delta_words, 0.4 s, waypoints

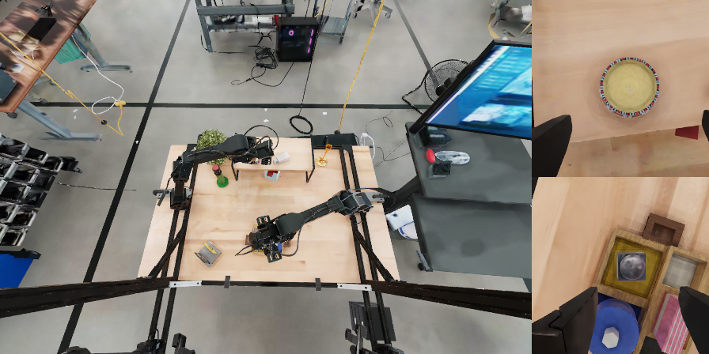R -13 900 106, -33 94 -10, -29 0 96, 49. L -61 788 464, 8 87 49, 99 -1 -15, 79. Camera 1037, 0 91 42, 100 0 0

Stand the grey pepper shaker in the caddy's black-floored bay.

R left 7 down 44 near 2 tipaway 0 close 1 L down 1 tipaway 0 open 1
